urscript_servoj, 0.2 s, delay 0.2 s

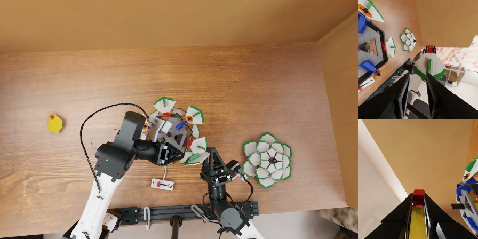R joints 44 38 22 29 37 99, 258 -141 330, 97 9 21, 17 32 -93, 19. L joints -26 97 106 -75 59 -22, 259 -31 343, -15 -86 -48, -19 -45 87, 30. Camera 271 -28 1115, 12 -2 -99, -4 -100 1
servoj([0.7606, 0.6628, 0.3781, 0.5113, 0.6417, 1.7363]) # right
rq_move(205) # right
servoj([-0.4509, 1.6886, 1.8481, -1.3018, 1.0275, -0.3869]) # left
rq_move(175) # left

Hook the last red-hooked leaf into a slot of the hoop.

servoj([0.8602, 0.7017, 0.3287, 0.6642, 0.7825, 1.7084]) # right
rq_move(255) # right
servoj([-0.4343, 1.7095, 1.8935, -1.3243, 1.1407, -0.3643]) # left
rq_move(178) # left
